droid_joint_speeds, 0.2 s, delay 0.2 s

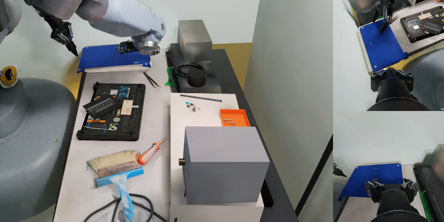R joints -6 88 -74 46 48 -5 -35, 398 237 45, -15 72 -68, 99 7 -14, 103. L joints 109 -87 -39 -120 30 39 33, 172 248 46, 36 -5 -93, -39 -91 -10, 0. Camera 434 -839 656, 5 77 -64, 100 -7 0

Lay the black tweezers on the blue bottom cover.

[-0.02, -0.16, 0.28, 0.33, -0.21, -0.25, 0.00, 0.00, 0.11, 0.21, 0.02, -0.20, -0.04, 0.08, 0.04, 0.61]
